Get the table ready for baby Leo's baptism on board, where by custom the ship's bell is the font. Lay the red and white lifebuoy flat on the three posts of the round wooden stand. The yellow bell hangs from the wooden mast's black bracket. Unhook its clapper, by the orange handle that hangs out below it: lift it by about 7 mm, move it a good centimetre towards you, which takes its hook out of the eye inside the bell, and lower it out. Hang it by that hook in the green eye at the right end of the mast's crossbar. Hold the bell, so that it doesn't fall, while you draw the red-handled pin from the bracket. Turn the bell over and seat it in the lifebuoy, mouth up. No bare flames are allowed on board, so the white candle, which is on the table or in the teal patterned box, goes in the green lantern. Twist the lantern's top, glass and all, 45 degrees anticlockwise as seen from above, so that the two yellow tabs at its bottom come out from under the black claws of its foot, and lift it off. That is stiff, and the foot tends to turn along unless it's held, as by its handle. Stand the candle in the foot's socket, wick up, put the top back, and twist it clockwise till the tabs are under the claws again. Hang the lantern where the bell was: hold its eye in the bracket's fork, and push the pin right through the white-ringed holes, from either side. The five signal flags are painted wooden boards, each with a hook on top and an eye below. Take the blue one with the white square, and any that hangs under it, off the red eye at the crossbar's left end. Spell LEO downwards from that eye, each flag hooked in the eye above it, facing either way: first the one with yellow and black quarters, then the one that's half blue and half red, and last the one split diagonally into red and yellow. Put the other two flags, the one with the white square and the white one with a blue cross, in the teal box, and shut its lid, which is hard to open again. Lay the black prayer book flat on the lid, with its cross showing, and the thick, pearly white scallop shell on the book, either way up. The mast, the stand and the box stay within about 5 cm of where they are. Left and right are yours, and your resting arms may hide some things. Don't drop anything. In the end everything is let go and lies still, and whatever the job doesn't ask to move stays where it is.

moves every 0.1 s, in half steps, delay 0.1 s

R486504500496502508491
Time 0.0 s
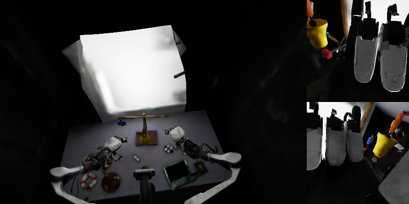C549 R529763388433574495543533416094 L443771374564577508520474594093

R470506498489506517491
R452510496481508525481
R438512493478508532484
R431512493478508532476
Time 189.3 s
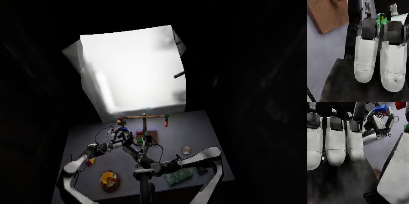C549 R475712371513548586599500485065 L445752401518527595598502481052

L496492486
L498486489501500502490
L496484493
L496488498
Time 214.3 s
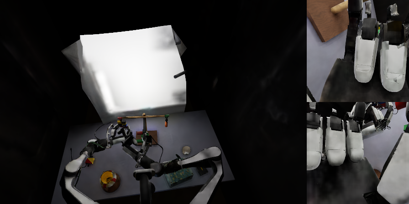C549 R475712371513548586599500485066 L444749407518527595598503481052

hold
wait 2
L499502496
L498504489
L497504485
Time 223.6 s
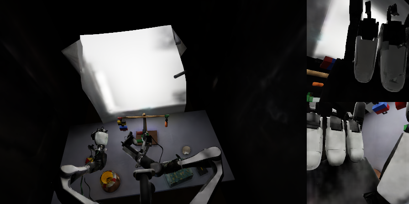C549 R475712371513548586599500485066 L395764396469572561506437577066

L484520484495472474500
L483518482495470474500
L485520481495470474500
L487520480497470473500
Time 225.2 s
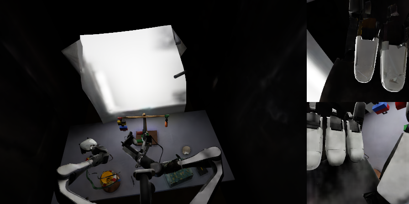C549 R475712371513548586599500485066 L383778374486594531414473544066

L490508463500466478500
L488506464498470479500
L492504477499480488500
L493502483501484490500
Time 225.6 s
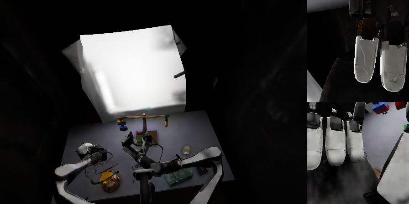C549 R475712371513548586599500485066 L382780368494596528405486526066

L497504481499484488500
L498504479499484488500
L496502483499486491500
L498500489499490496500
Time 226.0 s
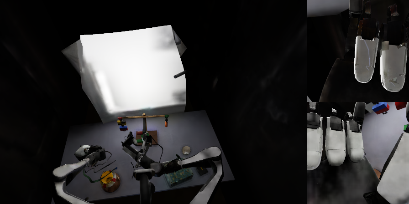C549 R475712371513548586599500485066 L382781364498596527401494515066

L499502491501490494500
L499502488500488493500
L498504487499488491500
L497502492498492494500
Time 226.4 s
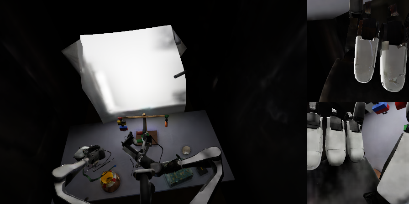C549 R475712371513548586599500485066 L382782361500597526400498507066

L497500495
hold
hold
hold
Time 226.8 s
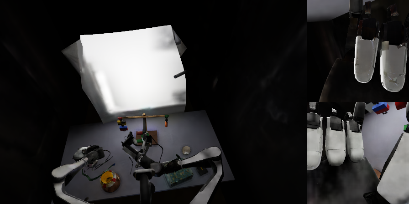C549 R475712371513548586599500485066 L381782360501597526400500504066

hold
L502508499
L502518499
L502530499
L503536498
L506534498
L506528498
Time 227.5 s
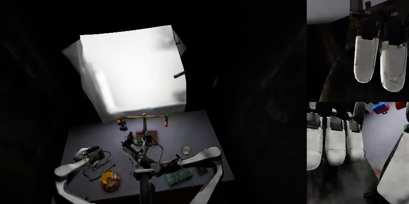C549 R475712371513548586599500485066 L381786361501596527400500504066

L504518499500502500465
L503510498500500500465
L501506497498500501475
L502506496498500501487
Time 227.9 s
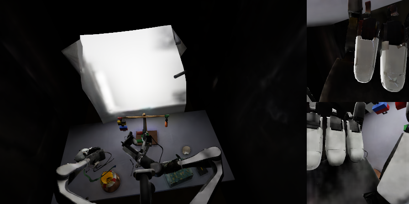C549 R475712371513548586599500485066 L381788361501596527400500504052

L503506498498500501487
L502506496497502499487
L503496498
L504486499
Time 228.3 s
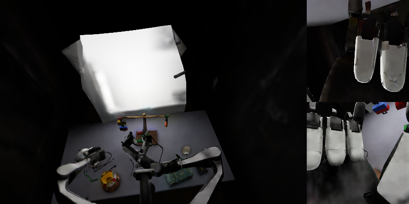C549 R475712371513548586599500485066 L381788361501596527400500504052

L503470501
L501460502
L497468502
L493484500
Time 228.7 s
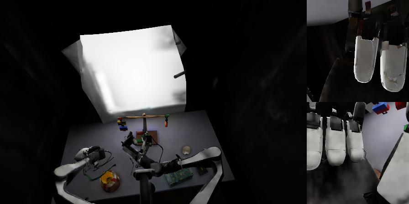C549 R475712371513548586599500485066 L383785360502597525400501505052

L496494501
hold
hold
L499496510502508506490
L498496518502516513490
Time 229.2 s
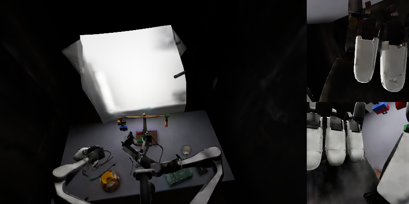C549 R475712371513548586599500485066 L382783361501597526400500505052

L498496530502524518490
L504496536502530521490
L508494540503532522490
L507494543501532523490
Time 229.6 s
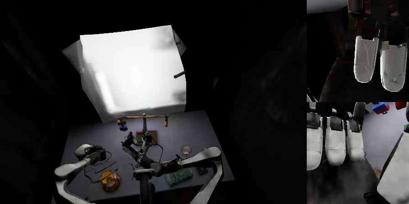C549 R475712371513548586599500485066 L380781366494596528402489518052

L509494542501532523490
L511494541503532522490
L511494541502532525490
L511492541502532525490
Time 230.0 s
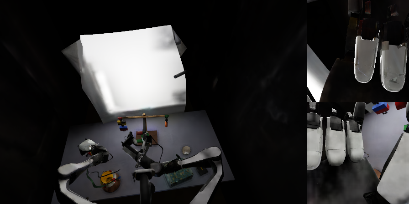C549 R475712371513548586599500485066 L382779375485593533413471541052

L514492539502532525490
L516490538502532525490
L516490538502532525490
L516490538502532525490
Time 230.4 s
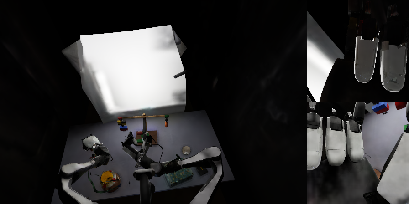C549 R475712371513548586599500485066 L384776383476589539431456557052

L516490535501530526490
L518490534501530526490
L519490533502530525490
L521490532502530525490
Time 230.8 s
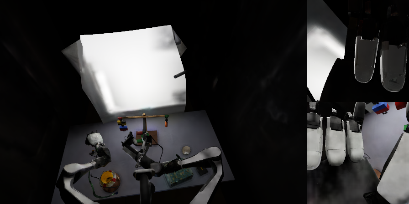C549 R475712371513548586599500485066 L387773391470583546453445569052

L522490529502530525490
L522490529501530526490
L522490526501530526490
L524490525502530525490
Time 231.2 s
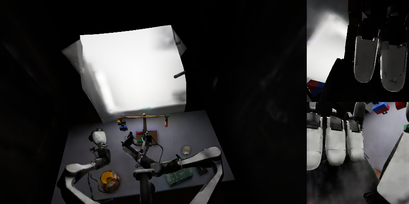C549 R475712371513548586599500485066 L391770396467578553475438575052

L524490522502530525490
L525492519503530527490
L528494517503530527490
L529496514503530527490
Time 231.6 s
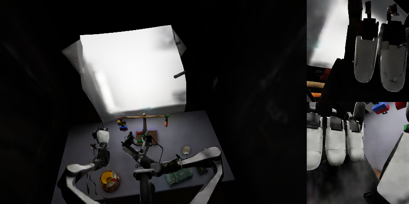C549 R475712371513548586599500485066 L396767401466570563506435575052

L530496513503530527490
L531496511503530527490
L532498508503528527490
L533498507503528527490
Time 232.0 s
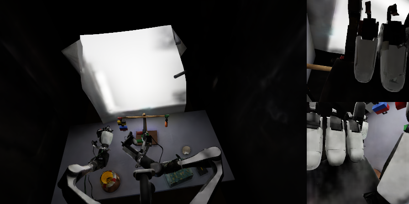C549 R475712371513548586599500485066 L403766404468562572533436570052

L535500503503530527490
L538500499503530527490
L537502497505528526490
L538502496506528527490
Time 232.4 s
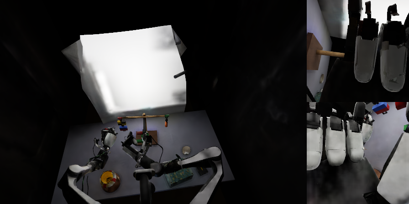C549 R475712371513548586599500485066 L409765404472555578555442560052

L539504493506528527490
L542504491506530527490
L543504488508530526490
L543504488508528526490
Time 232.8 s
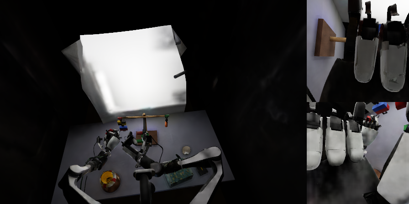C549 R475712371513548586599500485066 L419766403480547586578454543052

L543506486507528524490
L544506487507530524490
L544504487509530525490
L545500489511528524490
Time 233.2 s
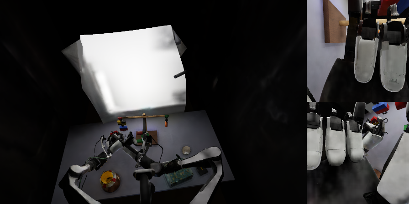C549 R475712371513548586599500485066 L426766401489541591590466526052

L547500488511528524490
L549500487510530522490
L544502487510528522490
L537500490509524521490
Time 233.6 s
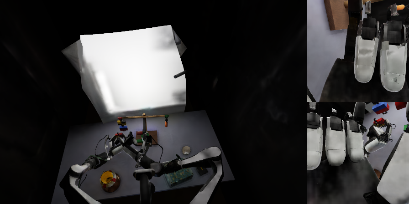C549 R475712371513548586599500485066 L435767398502534594598481505052

L527498494507518514490
L522496497508516512490
L520496501507514510490
L520496501506512508490
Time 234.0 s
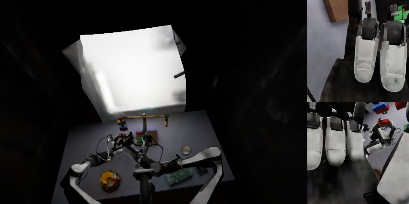C549 R475712371513548586599500485066 L442768396513530595599494489052

L518498502504510507490
L512498507503508505490
L507498514502504503490
L507498517501504502490
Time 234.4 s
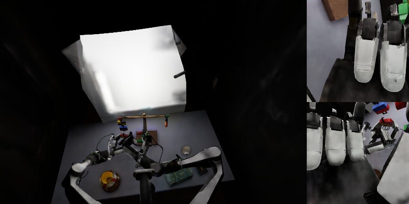C549 R475712371513548586599500485066 L444767396517528594598500482052

L506498513
L504498507
hold
hold
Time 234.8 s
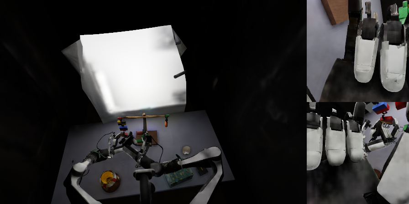C549 R475712371513548586599500485066 L445767398518528594598500481052

hold
L502498503
L503498508
L503500512
L503500515
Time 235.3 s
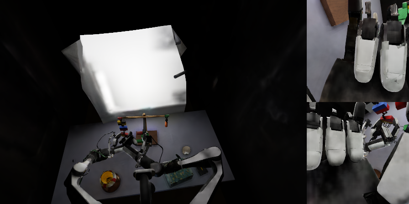C549 R475712371513548586599500485066 L445767399518528594598500481052

L501500509
L501500509
L499500510
L496500512
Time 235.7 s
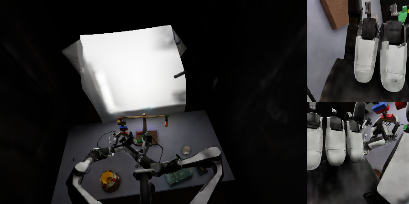C549 R475712371513548586599500485066 L445767401519528594598500481052

L493500512
L493500512
L495500511
L501500512
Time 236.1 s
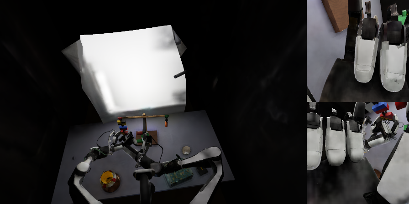C549 R475712371513548586599500485066 L444767403518528594598500481052

L508500512
L509506506
L504510499501500502490
L501514494
